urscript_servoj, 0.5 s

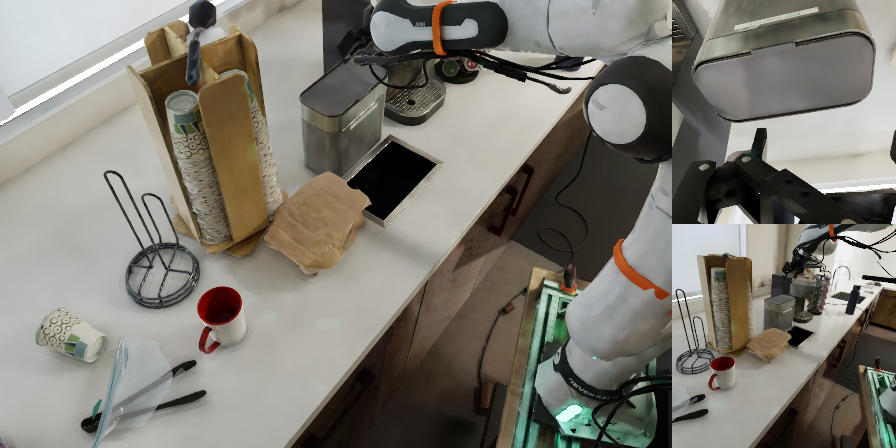R joints -44 9 9 -106 2 146 -7, 601 -408 364, 43 -24 -87, 50 87 1, 88. Camera 278 530 1026, 23 -57 -79, -93 -38 0
servoj([-0.7628, 0.1617, 0.1646, -1.8494, 0.0284, 2.5428, -0.1165])
rq_move(0)

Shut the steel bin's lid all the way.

servoj([-0.7624, 0.1700, 0.1649, -1.8412, 0.0276, 2.5466, -0.1150])
rq_move(1)
